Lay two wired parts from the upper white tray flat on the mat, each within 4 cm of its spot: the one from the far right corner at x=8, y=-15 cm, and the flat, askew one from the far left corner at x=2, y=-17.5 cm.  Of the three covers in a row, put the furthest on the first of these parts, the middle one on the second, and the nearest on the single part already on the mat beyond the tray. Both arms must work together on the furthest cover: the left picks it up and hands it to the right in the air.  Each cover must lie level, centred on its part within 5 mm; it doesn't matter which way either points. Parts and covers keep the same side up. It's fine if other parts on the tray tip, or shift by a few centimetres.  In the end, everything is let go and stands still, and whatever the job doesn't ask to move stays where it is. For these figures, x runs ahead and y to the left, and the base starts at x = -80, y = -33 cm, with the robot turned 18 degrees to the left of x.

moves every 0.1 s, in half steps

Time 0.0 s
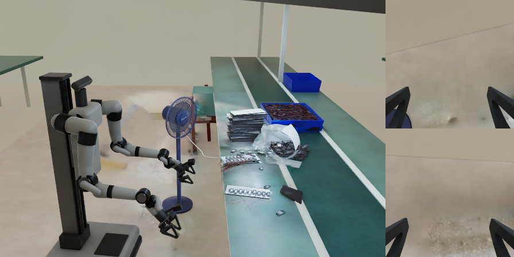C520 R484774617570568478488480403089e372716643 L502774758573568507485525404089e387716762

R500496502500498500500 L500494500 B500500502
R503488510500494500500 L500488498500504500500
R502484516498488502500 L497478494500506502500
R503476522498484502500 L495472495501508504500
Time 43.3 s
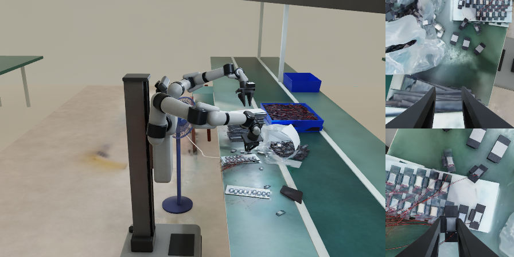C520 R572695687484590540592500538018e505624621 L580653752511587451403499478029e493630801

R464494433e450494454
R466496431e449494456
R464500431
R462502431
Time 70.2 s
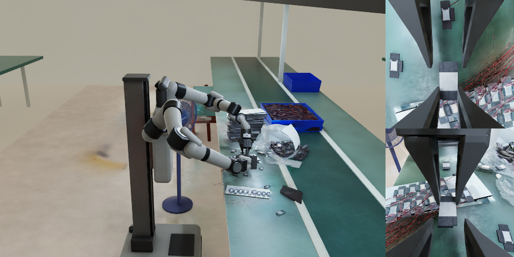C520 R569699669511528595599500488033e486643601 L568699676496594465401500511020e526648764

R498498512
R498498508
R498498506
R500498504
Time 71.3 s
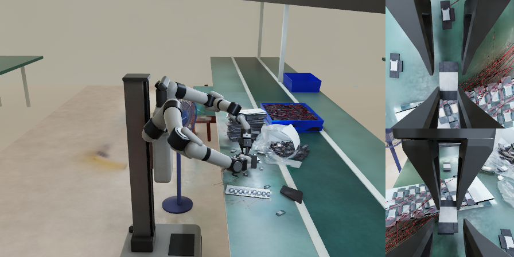C520 R569699671510528595599500489029e487643601 L568699676496594465401500511020e526648764

R500498500500500500488
R498498500500500500488
R498498500500498500490
R500498500500500500493
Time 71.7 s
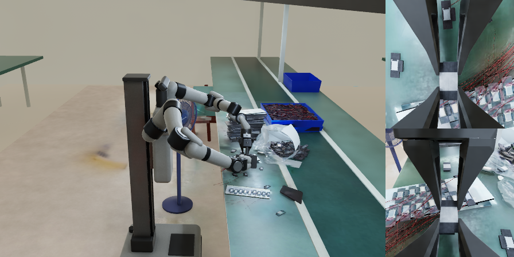C520 R569699671510528595599500489019e487643601 L569699676496594465401500511020e526648764

R500498500500500500494
R498498500500498500494
R500498500500500500504
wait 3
L500500500498500500515
L500500500498500500515
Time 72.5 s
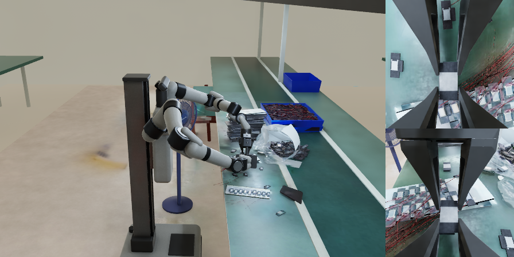C520 R569699671510528595599500489019e487643601 L569699676496594465401500511027e526648764

L502498500500500500511
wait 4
L502494504
L502490508
R498502494 L503478518
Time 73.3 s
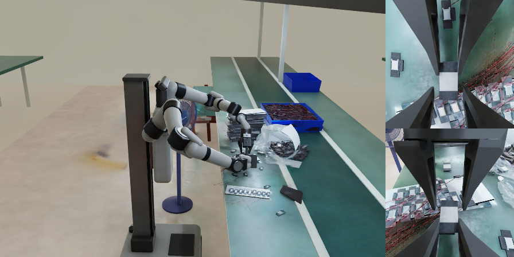C520 R569698671510528595599500489019e487643601 L569698677496594465401500511033e526647765

R498506488498500500500 L503468528
R499512472494500500500 L505452538
R497516460492498500500 L507442544
R496522444488500500500 L507444544
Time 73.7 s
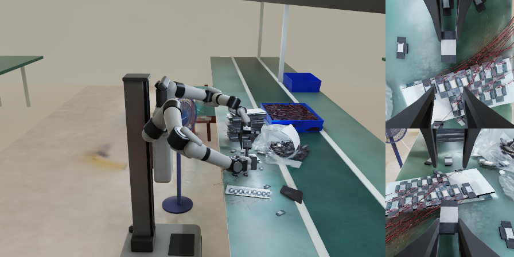C520 R568700669509531595600500490019e486643601 L569692683496594465401500510033e524643770

R498522444490500500500 L507454538
R499516458492500500500 L503466524
R499514466494500500500 L503470518
R495512470494500500500 L501474516
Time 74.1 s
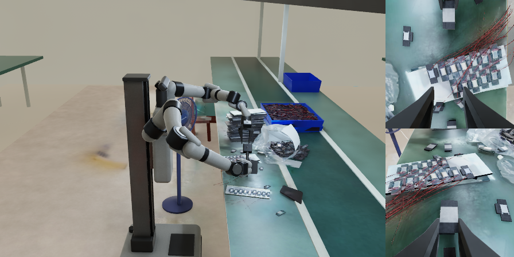C520 R568703661509536593600500490019e485642601 L570685689496594466400500510033e521638773

R497512470 L503474516
R499508476496500500500 L500480512
R499508480 L500482508
R499508482496500500500 L498482508
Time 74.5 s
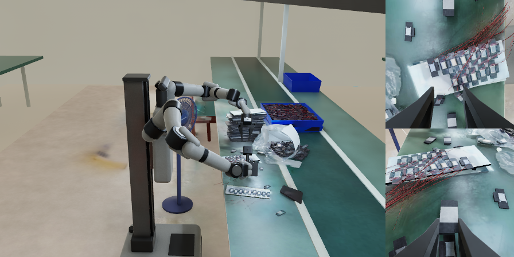C520 R568705657509538592599500490019e485642600 L570682692496594466400500510033e520636775

R497508480 L500480508
R497506482496500500500 L500482508
R497506482 L500484506
R499504484 L500486506
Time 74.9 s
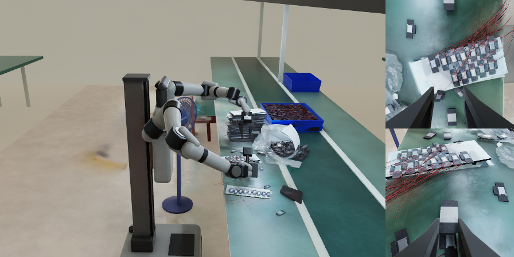C520 R568706655509540591599500490019e484642600 L571681693496594466400500510033e519635776

R500504486 L500488502
R500502492 L500490500
R498502494 L498492498
R498500494 L498492498
R498502494 L500492498
R498502494 L500492498
R498502496 L500492500
R498500496 L498492498
R498502494 L500492500
R500502494 L500492500
R498500496 L498492498
R498500496 L500492500
R498502496 L500492500
R500502494 L500492500
R500502496 L500492500
R498500496 L500492500
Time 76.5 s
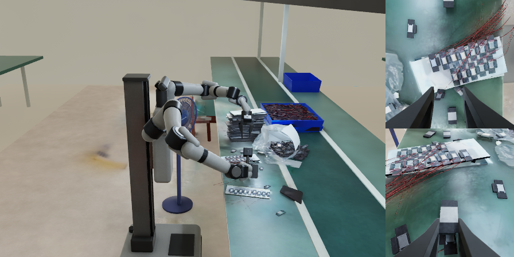C520 R568706654510540591599500489019e484642600 L571680694497594465401500510033e519635777

R498500496 L500494498
R498502496 L498496498
R500502494
R500500496
R498502496
R498502496
R498500496
R498500496
R500502494
R498502488
R497504480
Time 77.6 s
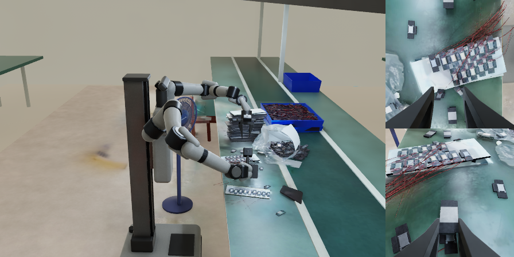C520 R567706653509540591599500490019e484642600 L570679693497594465401500510033e518634777

R497502482
R497504482
R497504484
R497506484
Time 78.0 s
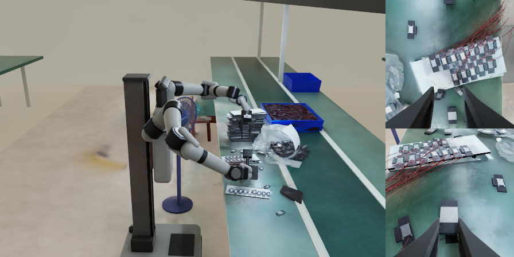C520 R567707651509540591599500490019e484643600 L570679693497594465401500510033e518634777

R498506486
R498506488
R500508490
R500508494
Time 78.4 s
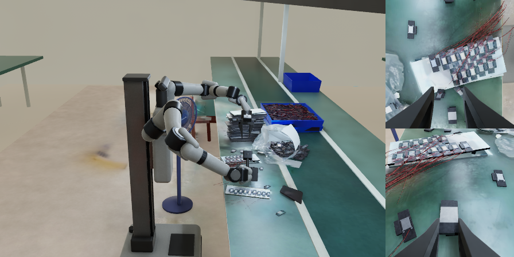C520 R567708649509540591599500489019e484643600 L570679693497594465401500510033e518634777

R500506496
R500504496
R500502496
R500500496
R500500496
hold
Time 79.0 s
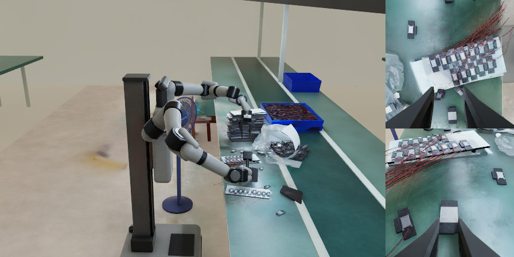C520 R567709649510540591599500489019e484643600 L570679693497594465401500510033e518634777

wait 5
R500496500
R500492500
R502494504
R504498508
R504500508
R502500506
R502500506
R502500504
R502500504
R502500504
R502500504
R504498502
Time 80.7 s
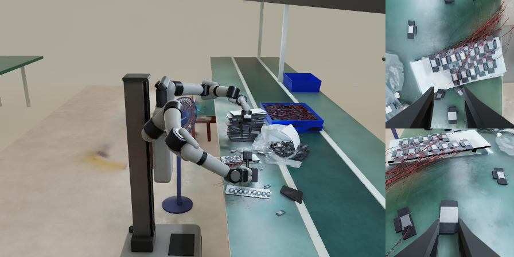C520 R567709649509540591599500490019e484644600 L570679693497594465401500510033e518634777

R502500502
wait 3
R500494500
R500490500
R500492502
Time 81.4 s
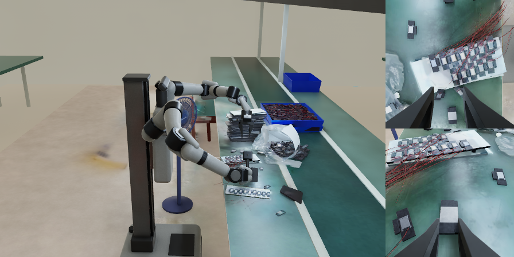C520 R567709649509541591599500490019e484643600 L570679693497594465401500510033e518634777

R502494506
R502498504
R500500504
hold
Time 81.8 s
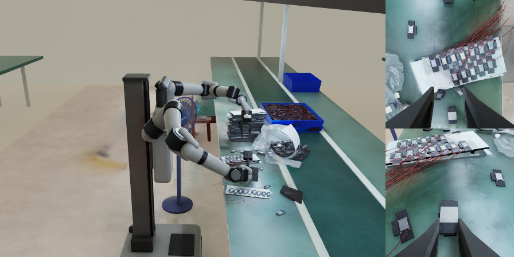C520 R567708650510541591599500489019e484643600 L570679693497594465401500510033e518634777

R500500502
hold
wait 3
R498500500498498500518
R500500500498498500518
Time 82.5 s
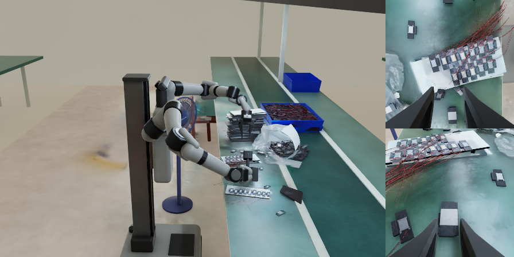C520 R567709650510541591599500489029e484643600 L570679693497594465401500510033e518634777

R500498500500500500513
hold
hold
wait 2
R500490500 L502496506498498500500
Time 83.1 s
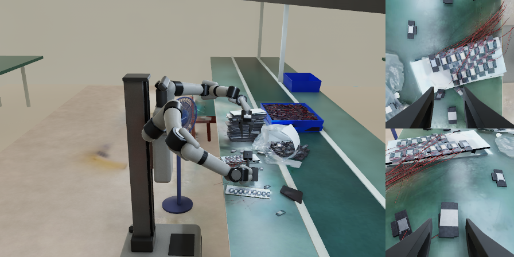C520 R567709650509541591599500490036e485643600 L570679693497594465401500510033e518634777

R500482500 L504492510496496498500
R500466506 L507486524492492498500
R500454506 L507484532490488500500
R501454532492500500500 L518476549488480498500
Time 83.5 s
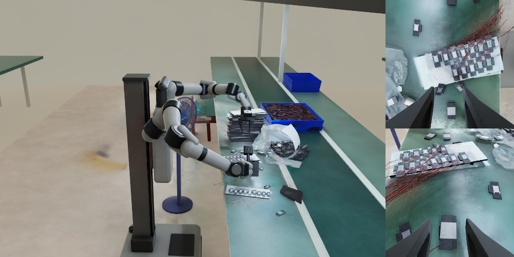C520 R568702652509542590599500490036e483640600 L571674698499591459400501505033e516635781

R502462554484498501500 L518470555486476498500
R501476542488498498500 L513484542490484500500
R503488544486498498500 L511488540492484500500
R504502558482498503500 L511480542488482500500
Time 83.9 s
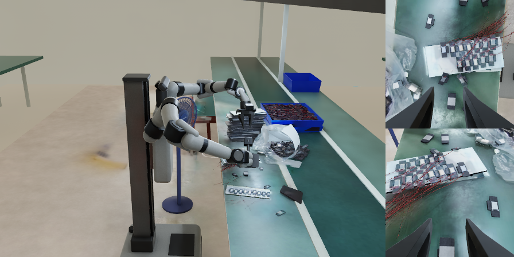C520 R568699661509551585599500490036e483635601 L574669706505587451400502494033e511636788

R499498582482494503500 L518468553486478498500
R504490554488496498500 L513486540492484498500
R504492550488498498500 L509494538492486500500
R502502560484500501500 L509482544486482500500
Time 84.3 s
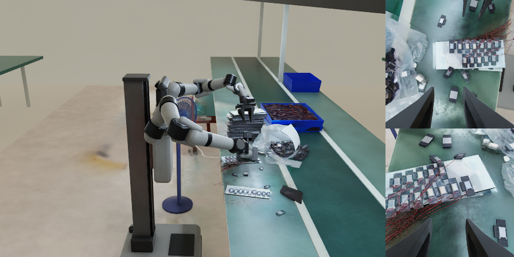C520 R569698672508560580600500491036e487633603 L576663713511583445402502482033e506636793

R500500578482496501500 L518472559486476498500
R500492560488494500500 L513488544492484500500
R504494554488496500500 L505498540494490502500
R502500562482498501500e537508519 L508490548492490500500
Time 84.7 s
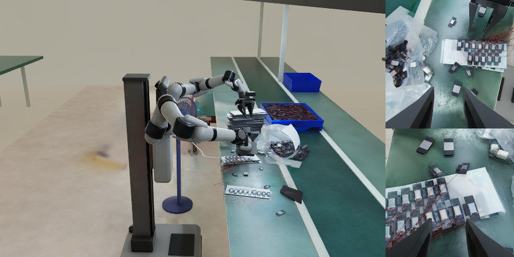C520 R570698683506567574600500492036e492633606 L578659721516579441404500473033e502637797

R502498578480496499500e547510527 L512480562494488498500
R500492564490496498500 L509490544496492500500
R502496556490498500500 L505496544
R504498562484498501500 L504496552
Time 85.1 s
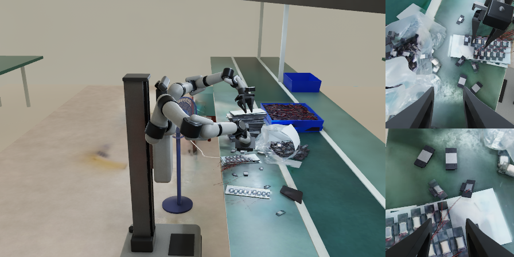C520 R570698696504576565600500494036e500634612 L579655732521577439405501469033e496635801

R504494578482496501500 L504492564
R505494580482496501500 L504494564
R507498576480496501500 L504496562
R502498562486496498500 L504500548
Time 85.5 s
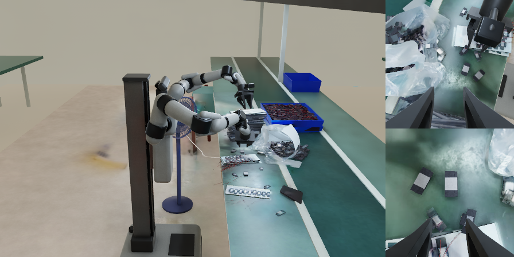C520 R571697711502583555600500496036e511634623 L580653743521577439405501469033e490631803

R500508558486496498500 L504500546
R503520546484500501500 L501498544
R505518534488500500500 L503498536
R499520526 L503500526e494504504
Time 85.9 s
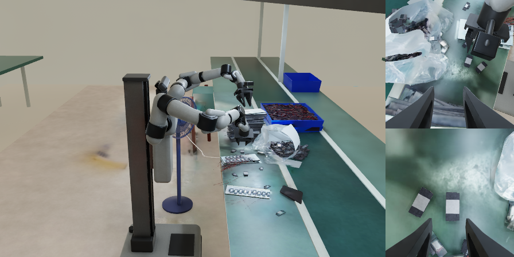C520 R571700719501587549600500497036e517634631 L580652749521577439405501468033e487629804

R502526512 L503502522
R502532506 L503506524
R498524506e508524504 L503508518
R500520504e506522500 L502504514
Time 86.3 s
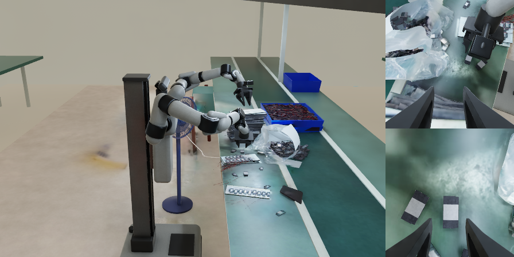C520 R571704720502588547600499497036e518637633 L580652752520576439405500468033e486630804

R500518500 L502502510
R498516502 L502502510
R500516502 L502502510
R500510502 L502504510
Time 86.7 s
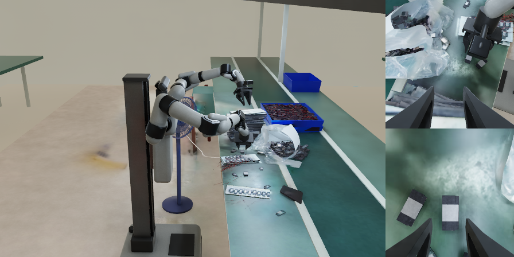C520 R572707720502588547600500496036e519640633 L580652753521576439405500468033e486630804

R498512504 L502504508
R500514502 L502504504
R500512502 L502504504
R500508500 L502504504
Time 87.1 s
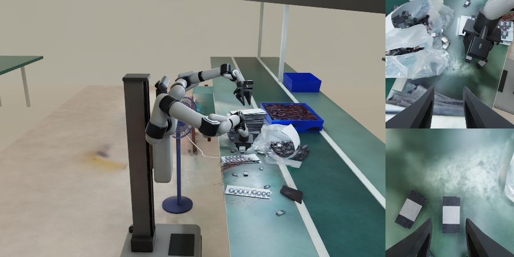C520 R571708720502588547600500497036e519640633 L580652754521577439405500468033e486629804

L502504504
L502504504
L502504504
L502502504
hold
